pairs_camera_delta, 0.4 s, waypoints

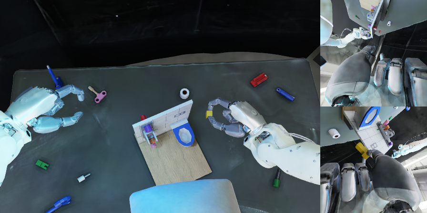R 158 23 909, -84 1 55, -9 98 -16, 14, tips -38 -85 194, -36 -105 194, -20 -77 98, -1 -80 91, 17 -86 81. L -210 -1 746, 71 10 70, 3 -99 11, 28, tips -46 80 196, -44 115 195, -20 75 101, 1 78 94, 18 84 83. Camera 1037, 0 -33 -94

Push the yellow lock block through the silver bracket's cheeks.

R: position x=-21 y=-4 z=-12 rotation rx=-18.1 ry=-12.6 rz=+18.9 grip=-14 middle middle_x=+0 middle_y=+0 middle_z=+0 ring ring_x=+0 ring_y=+0 ring_z=+0 | L: position x=+0 y=+0 z=+0 grip=+3 thumb thumb_x=+0 thumb_y=+1 thumb_z=+0 index index_x=+0 index_y=-1 index_z=+0 ring ring_x=+0 ring_y=+0 ring_z=+0
